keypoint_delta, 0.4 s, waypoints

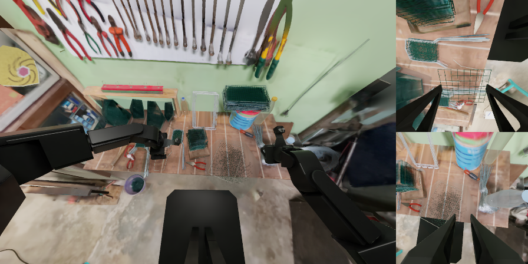R 300 498 196, -3 85 53, 100 -1 7, 29. L -187 587 233, 3 100 3, 7 3 -100, 85. Base. Camera 733, -1 86 50, 100 1 0

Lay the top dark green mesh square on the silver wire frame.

R500500500496500500505500500 L453583481494498502496500494 B500500500
